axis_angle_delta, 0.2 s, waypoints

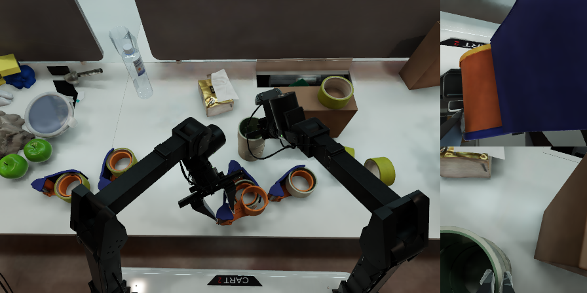R 460 -103 146, 61 22 -76, 33 -94 -1, 7. L 188 18 160, -56 -40 -73, 42 -89 16, 40. Camera -2 5 852, 48 3 -88, 2 -100 -3

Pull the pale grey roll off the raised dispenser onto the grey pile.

right position: 0.1 -0.1 -0.5; rotation: -0.16 0.98 -0.14 0.5; gripper: 0.0
left position: 0.0 0.0 0.0; rotation: -0.52 0.76 0.39 0.2; gripper: 0.0
